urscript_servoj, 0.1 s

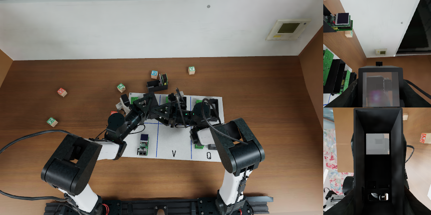R joints 17 111 40 77 -63 95, 340 15 173, 17 98 4, -2 5 -100, 40. L joints -23 103 31 70 18 -87, 394 32 174, 76 -65 -2, 0 -4 100, 40. Camera -6 -3 899, 45 -2 -89, -3 -100 0
servoj([0.2999, 1.9444, 0.6957, 1.3393, -1.0920, 1.6668]) # right
rq_move(147) # right
servoj([-0.3951, 1.8044, 0.5470, 1.2292, 0.3103, -1.5176]) # left
rq_move(147) # left

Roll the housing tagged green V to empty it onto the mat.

servoj([0.2931, 1.9414, 0.6973, 1.3359, -1.0988, 1.6681]) # right
rq_move(186) # right
rq_move(171) # left
